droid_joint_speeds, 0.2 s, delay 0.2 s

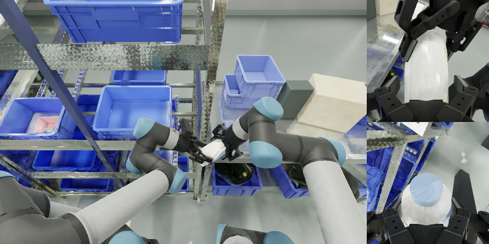R joints -190 -119 121 -96 -67 50, 335 -77 318, 12 37 -92, -84 -46 -30, 68. L joints -216 -101 137 -168 -135 16, 324 -35 308, -3 -85 -53, -94 -16 31, 85. Camera -74 65 946, 66 0 -75, 0 -100 0

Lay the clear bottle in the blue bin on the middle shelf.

[0.00, 0.00, 0.00, 0.00, 0.00, 0.00, 0.66, -0.03, 0.02, 0.01, -0.05, 0.02, -0.03, 0.00]
